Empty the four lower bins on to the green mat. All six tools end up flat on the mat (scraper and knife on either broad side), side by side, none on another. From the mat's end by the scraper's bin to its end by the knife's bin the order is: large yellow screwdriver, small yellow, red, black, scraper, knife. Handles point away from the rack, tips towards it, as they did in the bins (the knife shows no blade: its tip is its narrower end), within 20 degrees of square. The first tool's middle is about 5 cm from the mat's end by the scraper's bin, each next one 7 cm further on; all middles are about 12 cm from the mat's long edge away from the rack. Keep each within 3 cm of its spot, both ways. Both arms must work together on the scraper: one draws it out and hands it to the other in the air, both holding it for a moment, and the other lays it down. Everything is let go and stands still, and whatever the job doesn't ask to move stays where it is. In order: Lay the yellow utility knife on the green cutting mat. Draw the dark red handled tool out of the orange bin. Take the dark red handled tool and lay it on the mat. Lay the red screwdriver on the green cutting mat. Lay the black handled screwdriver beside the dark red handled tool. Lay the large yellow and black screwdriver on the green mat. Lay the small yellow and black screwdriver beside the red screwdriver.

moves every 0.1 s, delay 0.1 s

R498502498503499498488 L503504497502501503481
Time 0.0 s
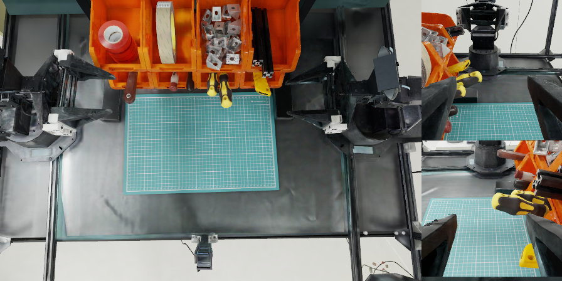C581 R543632292401514499499499600060 L457619288600495497497495400061

R496504495505498495488 L505508493505503506481
R493509490511494490493 L510519485510506513490
R489509485516491486500 L514523479515508517500
R488511483520489484500 L514527477519510520500
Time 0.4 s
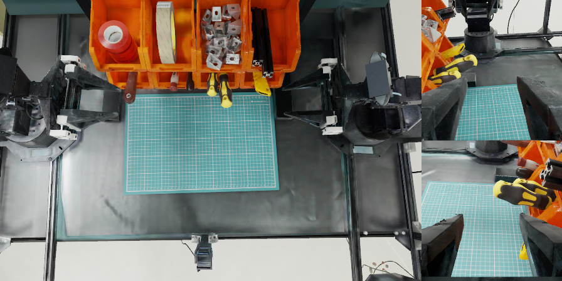C581 R542636290403523497495491599049 L459625285600507493493503400043

R489511483522488484500 L512529477521511521500
R491511485522488484500 L509529479521511521500
R492511487522488484500 L507529482522511521500
R493509489522488484500 L505526485522511520500
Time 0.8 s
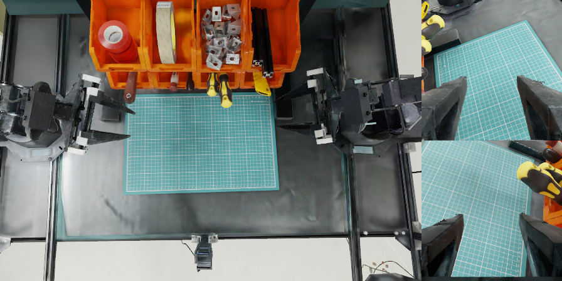C581 R539643285411546493476468592049 L462639278592537485475525406043

R494509490522488484500 L503526488523511519500
R495508492522487485500 L501523491523511518500
R495506493522487485500 L499522493523511518500
R496506495521487485500 L498519497523511517500
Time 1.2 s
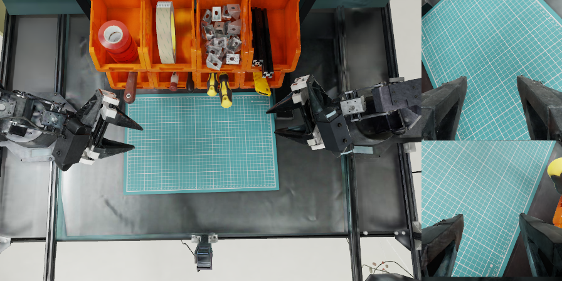C581 R538649283425566496454452574049 L462651274576563488453541422043

R497504496521487485500 L497517499524511517500
R498503498522487485500 L496514502524510517500
R498501499522487485500 L496512503525510516500
R498500501522487485500 L497509507525510516500
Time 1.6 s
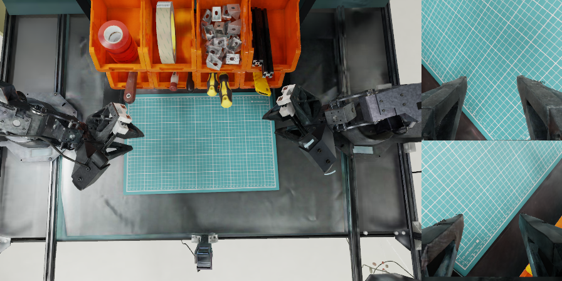C581 R539654282444582506429448547049 L459660274556583503430549447043

R498499503521487485500 L497505509525510516500
R498496504521487485500 L497502512526509516500
R499495506521488485500 L497500512526508515500
R499494507521488484500 L498496513526508515500
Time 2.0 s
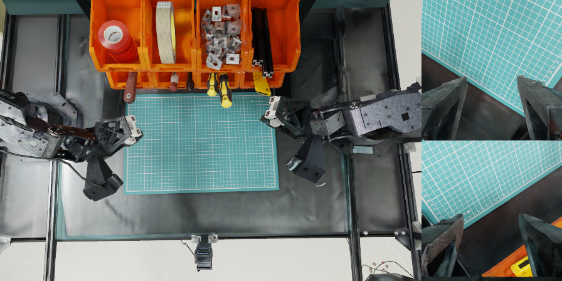C581 R539655284458589519414455524049 L456664278540589522416545471043

R499492508521488484500 L499492514526508515500
R498490510521489483500 L500488515527506515500
R499488512521490483500 L500485516527505514500
R499486514520492483500 L500481516528504514500
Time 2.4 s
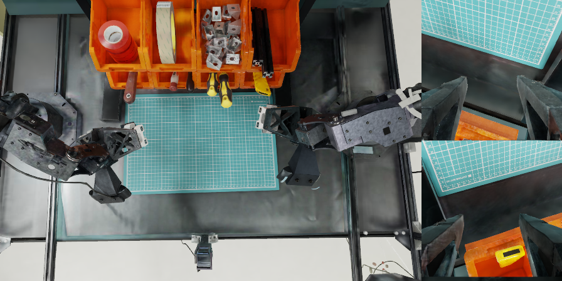C581 R540655288475590537404473501049 L455664283525584548405531494043

R499485514519493483500 L501478517528504514500
R498485514515495486500 L501475516527502513500
R498486512512496489500 L501474516526500512500
R499487510508498493500 L502475514521498509500
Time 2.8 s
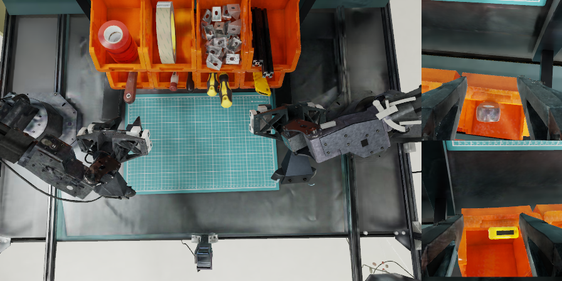C581 R540652292490584553401496489049 L455658288513567573401512506043

R499489508506499496500 L502478512517498507500
R499490505503500499500 L502482509512498504500
R499492504 L501485507508498502500
R499492503 L501488504504499499500
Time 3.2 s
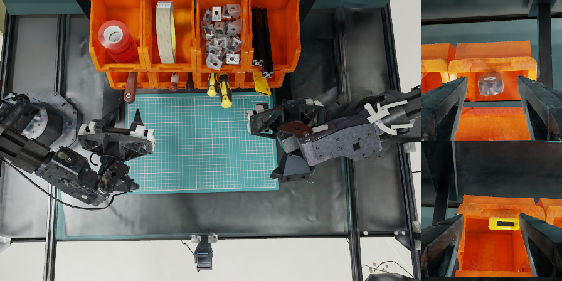C581 R540651294495581558401503487049 L455654292505553585400499507043

R499493502 L501490503
R499493502 L501492503
R499492502 L501492502
R499492502 L501492502
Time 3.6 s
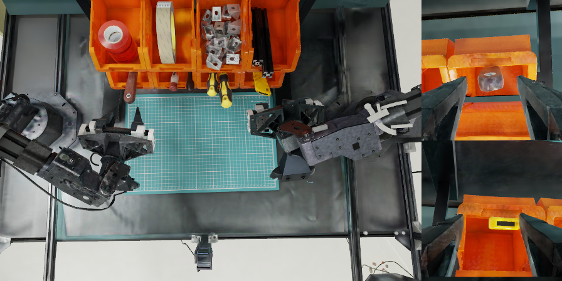C581 R540651294495581558401503487049 L455653292505551586400498507043

R499492502 L501492502
R499492502 L501492502
R499492502 L501492502
R499494502 L500493502
R500495502 L500493502
R500496502 L500493502
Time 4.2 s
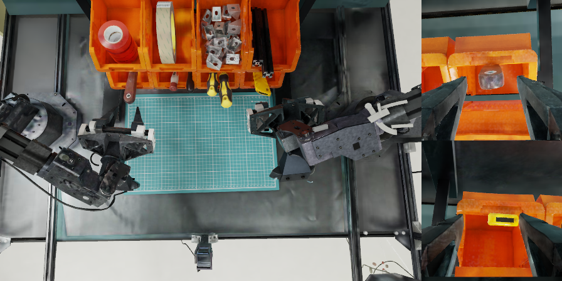C581 R539650294495581558401503487049 L455652292505551586400498507043

R500496501 L500493502
R500496500 L501494502
R500497500 L500494502
R500497500 L500494502
R500496500 L500494502
R500497501 L500495502
R500497500 L500495502
R500497500 L500496502
R500497501 L500496502
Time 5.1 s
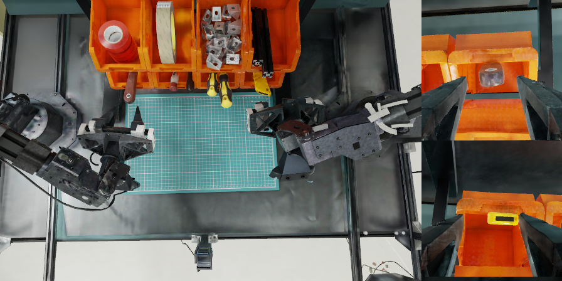C581 R539650295495581558401503487049 L455652292505550586400499507043

R500497500 L500496502
R500497500 L500496501
R501497501 L500496502
R500497500 L500498502
R500497500 L500498501
R500497500
R500497500 L500498501
R501497501
R500497500
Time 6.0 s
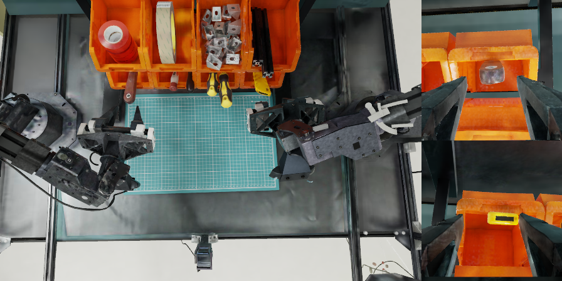C581 R539650295495581558401503487049 L455651292505550586400500506043

hold
hold
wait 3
R497498502 L501500504
R494498504 L501500508
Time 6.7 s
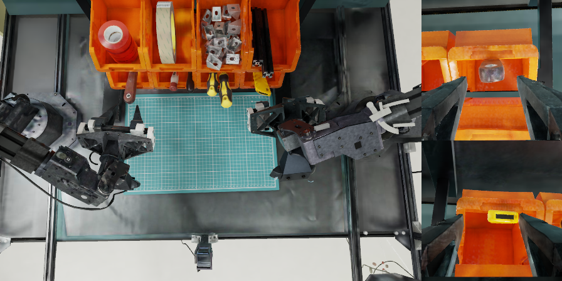C581 R539649295494581558401502487049 L455651293505551586400500506043

R490501510 L502505516
R488505514 L501510523
R489512519 L499513524
R493517523 L498512522
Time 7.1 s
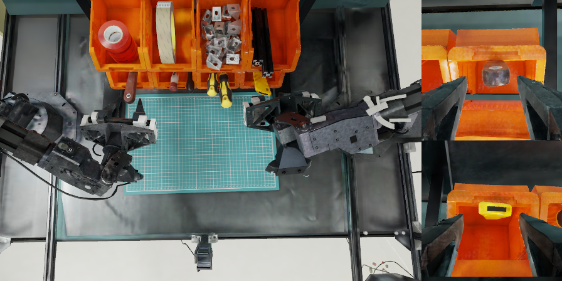C581 R536649298493581558401501487049 L457652298506551586400502506043

R496519522 L498510515
R499519519 L498508510
R501516513 L498506505
R501513509 L498504503
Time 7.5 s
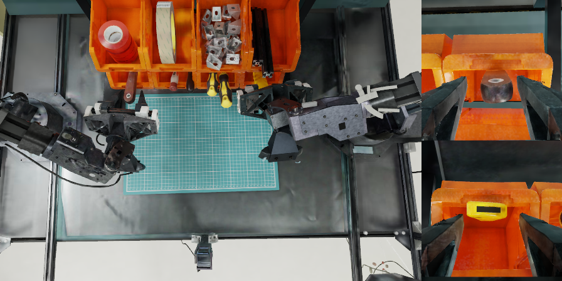C581 R534652305492581558401500488049 L457654303506551586400502506043

R502511505 L497504502
R502509502501499497500 L497504502
R502509501501499497500 L497504502
R503509501501500497500 L497504501
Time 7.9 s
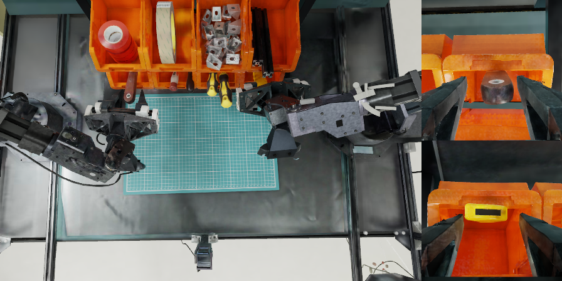C581 R534653306492581558401500487049 L457654303506551586400502506043

R503508501 L497504501
R503508501 L497503501
R503508500 L497503501
R503508500 L497504501
R502506500 L497504501
R502505500 L497504501
R502505500 L497503501
R502505500 L497504501
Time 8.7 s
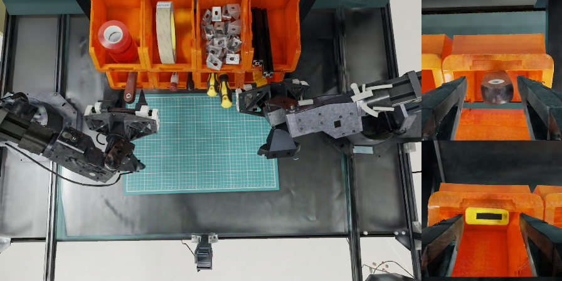C581 R534654306493581558401501487049 L457654303506551586400502506043

R502505500 L498503501
R502505500 L498502501
R501503500 L499503500
R501502500 L498502501
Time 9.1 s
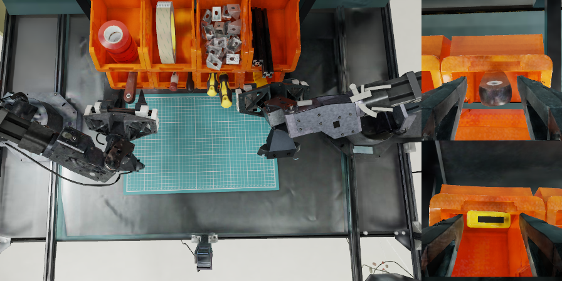C581 R535655307494581558401502487049 L457654303506551586400502506043

L498502501
L498503501
L498503501
L499502500
L499502501
L499502501
L499502500
L499502501
L499502501
R500500500500500500460 L499502500500500501460
R500500500500500500460 L499502500500500501460
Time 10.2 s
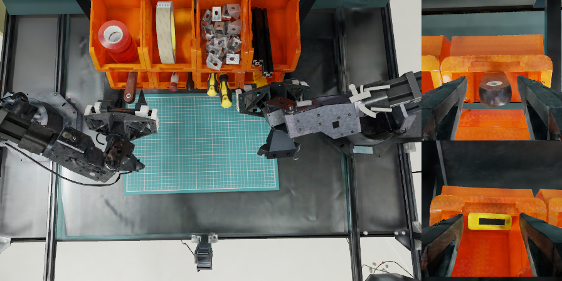C581 R535655307494581558401502487042 L457654303506551586400501506036

R500500500500500500466 L499502500501500502472
R500501500500500500469 L499502500500500501476
R500500500500500500469 L499502501500500501476
R500500500500500500469 L499502500500500501476
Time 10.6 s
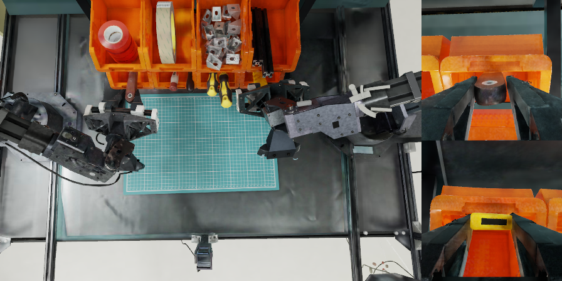C581 R535655307494581559401502488032 L457654303506551586400501506025

R501497495 L498500495
R501495491 L498498490
R503488476 L499492474
R503482463501499501490 L500486459501501501490
R504481444506498502490 L499485440503502501490
